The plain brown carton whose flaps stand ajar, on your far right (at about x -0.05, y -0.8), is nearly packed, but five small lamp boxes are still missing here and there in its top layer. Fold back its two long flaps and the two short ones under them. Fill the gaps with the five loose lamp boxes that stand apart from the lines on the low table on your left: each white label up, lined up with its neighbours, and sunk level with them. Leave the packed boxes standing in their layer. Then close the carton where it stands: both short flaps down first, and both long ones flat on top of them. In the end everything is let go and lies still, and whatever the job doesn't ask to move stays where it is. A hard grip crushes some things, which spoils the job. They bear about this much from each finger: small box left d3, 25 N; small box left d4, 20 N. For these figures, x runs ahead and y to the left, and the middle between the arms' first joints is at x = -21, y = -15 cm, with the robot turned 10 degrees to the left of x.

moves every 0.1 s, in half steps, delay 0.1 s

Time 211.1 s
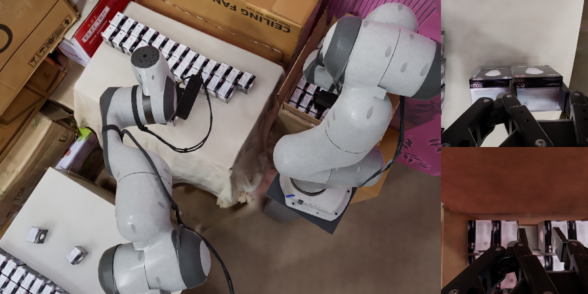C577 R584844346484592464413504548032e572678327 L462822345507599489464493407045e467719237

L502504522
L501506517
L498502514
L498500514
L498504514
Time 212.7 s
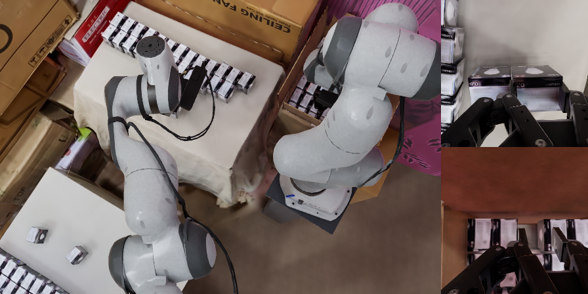C577 R584844346484592465413503549032e572676323 L463822351506599489464492407045e469725239

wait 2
R501472507 L490494475
R504444515 L480486449
R499426518 L467482434
R493432513 L469484435
R483442514 L469496443
R478442518 L469498445
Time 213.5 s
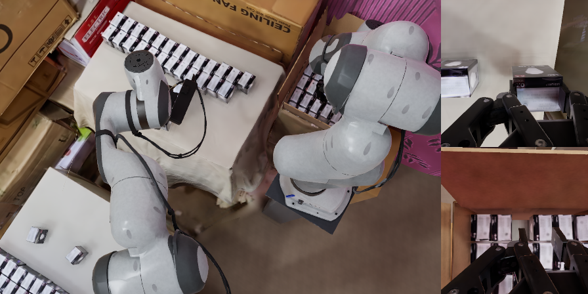C577 R583830350483592465413502549032e570672309 L456819339505599489464491407045e466712233

R477438516 L463494445
R477440516500498500500 L461492444
R476442514 L462494446
R472442513499500496500 L462496446
R466444509498500491527 L463496445
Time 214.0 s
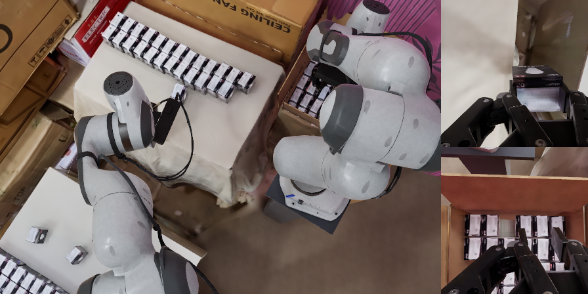C577 R576814355483592465412502548032e568671292 L445818325505599489464492407045e462702224

R465444508497500490527 L462494443
R464448506497500487525 L462494443
R463450504496500485515 L462496446
R457452501496500483505 L463496448
R456454499498500481500 L462496446
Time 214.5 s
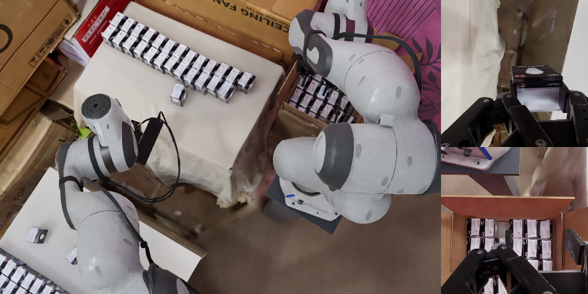C577 R565798356495593462413514547060e565672280 L433816310506599489464492407045e460694215

R453462499497500484500 L463494445
R449470497496500485500 L463494445
R449482500497500490500 L463494445
R446488500498500491500 L462496446
R445500498 L462496446
